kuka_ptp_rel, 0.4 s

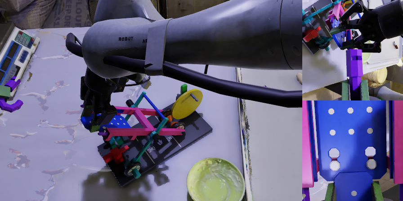R joints 3 36 53 -96 0 125 102, 403 256 242, -29 36 -89, -79 -61 1, 42. L joints 32 -35 10 -141 -39 91 36, 342 377 420, 30 -66 -69, 5 -71 71, 13. Camera -8 13 846, 62 13 -78, 9 -99 -9

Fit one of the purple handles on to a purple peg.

R: PTP_REL {A1 0.33, A2 0.28, A3 0.07, A4 0.81, A5 0.05, A6 -0.52, A7 0.50}
R: GRIP(7.1)
L: GRIP(0.0)
